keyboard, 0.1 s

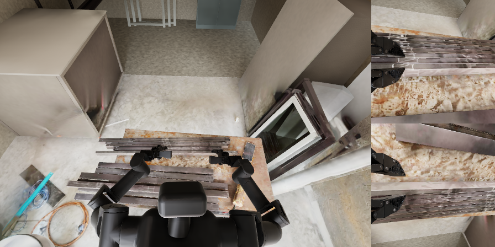R 216 1148 620, -35 77 54, 0 -58 82, 40. L -125 1155 649, 35 76 54, 1 58 -82, 24. Camera 1231, 1 79 62, 100 -2 0

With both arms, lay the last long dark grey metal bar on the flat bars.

-
